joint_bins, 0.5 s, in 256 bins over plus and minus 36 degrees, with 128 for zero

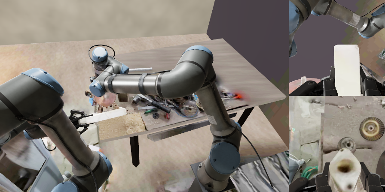R joints -41 -123 -78 -51 79 45, 643 133 161, 34 8 -94, 4 -100 -7, 45. L joints -49 -110 -120 -142 47 233, 346 209 208, -9 -98 15, -71 -4 -70, 33. Camera -256 90 953, 67 -17 -72, -25 -97 0

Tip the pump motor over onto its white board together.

135 139 108 148 115 131 15 132 128 119 142 135 140 0
